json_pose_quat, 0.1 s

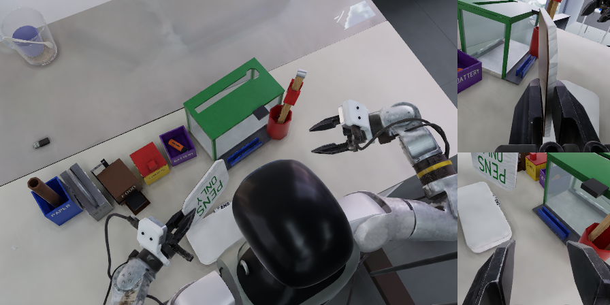R 182 -211 150, 40 79 -48, 89 -45 0, 41. L 182 79 124, 42 -90 -10, -87 -43 22, 6. Camera -51 124 968, 34 -19 -92, -49 -87 0
{"right": {"position": [0.182, -0.211, 0.150], "rotation": [0.269, -0.731, -0.451, -0.436], "gripper": 0.041}, "left": {"position": [0.182, 0.079, 0.124], "rotation": [0.422, 0.667, -0.325, 0.521], "gripper": 0.006}}

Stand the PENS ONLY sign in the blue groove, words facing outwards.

{"right": {"position": [0.182, -0.210, 0.150], "gripper": 0.042}, "left": {"position": [0.193, 0.073, 0.135], "rotation": [0.444, 0.653, -0.311, 0.529], "gripper": 0.000}}
